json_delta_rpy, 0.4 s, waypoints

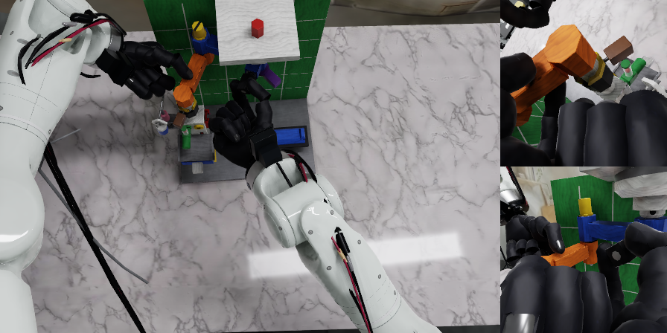R 543 -22 344, 93 -14 34, -32 -76 57, 15, tips -10 -144 194, 0 -158 184, -30 -137 94, -13 -136 82, 2 -128 80. L 574 71 303, -30 -95 3, 3 -4 -100, 19, tips -28 152 184, -20 169 179, -29 139 86, -18 136 76, 1 130 70. Camera 165 -24 1124, 29 0 -96, -2 -100 0

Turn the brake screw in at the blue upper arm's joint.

{"right": {"position": {"x": 0.4, "y": -0.1, "z": -0.3}, "rotation": {"roll": 17.1, "pitch": -3.9, "yaw": -0.6}, "grip": 0.00, "thumb": {"thumb_x": 0.0, "thumb_y": 0.1, "thumb_z": 0.0}, "index": {"index_x": -0.1, "index_y": -0.2, "index_z": 0.1}, "little": {"little_x": -0.1, "little_y": 0.0, "little_z": -0.1}}, "left": {"position": {"x": 0.2, "y": 0.1, "z": 0.2}, "rotation": {"roll": -0.1, "pitch": -0.1, "yaw": 0.0}, "grip": 0.00, "index": {"index_x": -0.3, "index_y": 0.5, "index_z": 0.3}}}
